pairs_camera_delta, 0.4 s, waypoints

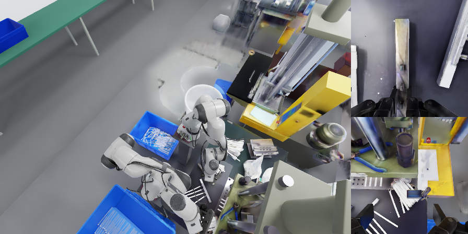R 154 588 924, 41 65 64, -50 75 -44, 88. L 260 487 1412, 0 48 88, -82 50 -27, 16. Camera 1555, 0 -50 -87

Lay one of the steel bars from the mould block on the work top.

R: grip=+1 | L: position x=-2 y=+13 z=-1 rotation rx=-1.2 ry=+0.0 rz=-0.1 grip=+17
